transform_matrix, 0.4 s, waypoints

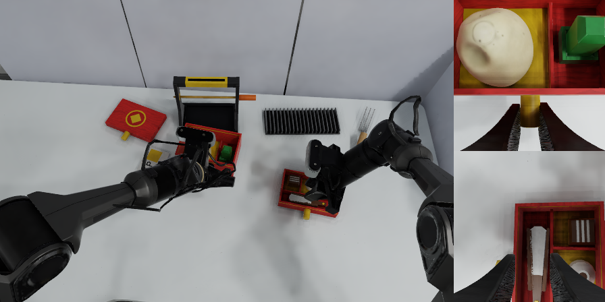R 353 -208 70, -6 47 -88, 98 -15 -14, 28. L 384 36 74, 47 -10 -88, -19 -98 1, 14. Camera 11 -37 827, 50 2 -87, 5 -100 0
right matrix: 0.202 0.978 -0.057 0.353 0.868 -0.152 0.472 -0.208 0.453 -0.145 -0.879 0.070; gripper: 0.028
left matrix: 0.860 -0.190 0.474 0.384 -0.164 -0.982 -0.097 0.036 0.484 0.006 -0.875 0.074; gripper: 0.014

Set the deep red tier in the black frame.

right matrix: 0.200 0.978 -0.057 0.353 0.869 -0.150 0.472 -0.208 0.453 -0.144 -0.880 0.070; gripper: 0.027
left matrix: 0.866 -0.100 0.490 0.403 -0.087 -0.995 -0.048 0.043 0.493 -0.001 -0.870 0.062; gripper: 0.000
